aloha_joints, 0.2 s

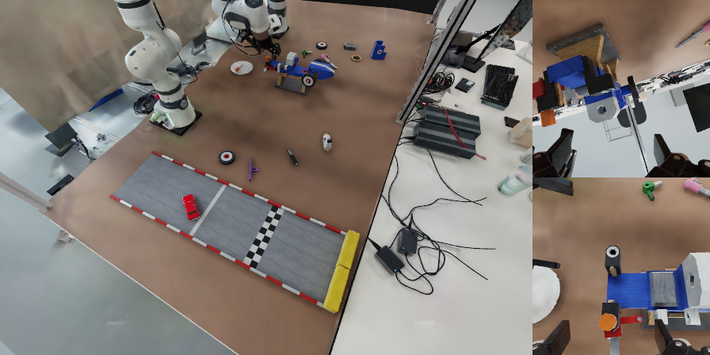R joints 2 -1 58 -144 54 157 -81, 245 -49 179, -8 47 -88, 100 8 -5, 88. L joints -52 21 -48 -135 84 90 47, 185 55 205, 95 -2 -31, 11 95 28, 87. Camera 846 -1128 869, -28 48 -83, 87 49 -2
[-0.903, 0.359, -0.837, -2.353, 1.471, 1.576, 0.821, 0.99, 0.035, -0.013, 1.016, -2.506, 0.940, 2.749, -1.417, 1.00]

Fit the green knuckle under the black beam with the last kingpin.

[-0.832, 0.318, -0.855, -2.295, 1.268, 1.595, 1.040, 1.00, 0.034, -0.028, 1.017, -2.508, 0.940, 2.737, -1.412, 1.00]
